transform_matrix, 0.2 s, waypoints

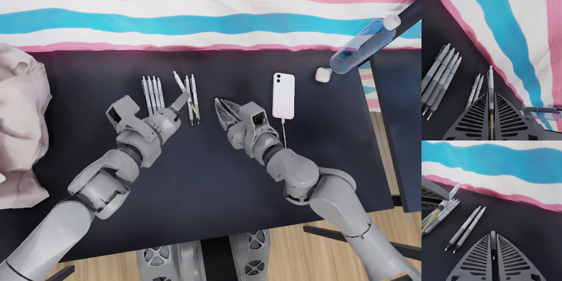R 503 -46 23, 72 29 -63, 37 -93 0, 10. L 510 64 94, 66 -54 -53, 21 -54 82, 9. Base. Camera 259 126 779, 18 -17 -97, -13 -98 14
right matrix: 0.581 0.373 0.723 0.503 0.233 -0.928 0.291 -0.046 0.780 0.000 -0.626 0.023; gripper: 0.010
left matrix: 0.724 0.212 0.656 0.510 0.647 -0.537 -0.541 0.064 0.238 0.816 -0.526 0.094; gripper: 0.009
base: 0.000 0.000 0.000

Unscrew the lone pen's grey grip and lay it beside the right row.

right matrix: 0.583 0.373 0.722 0.502 0.239 -0.928 0.287 -0.045 0.777 0.005 -0.630 0.022; gripper: 0.019
left matrix: 0.724 0.212 0.657 0.511 0.647 -0.537 -0.541 0.065 0.238 0.817 -0.526 0.094; gripper: 0.000
base: -0.001 0.000 0.000
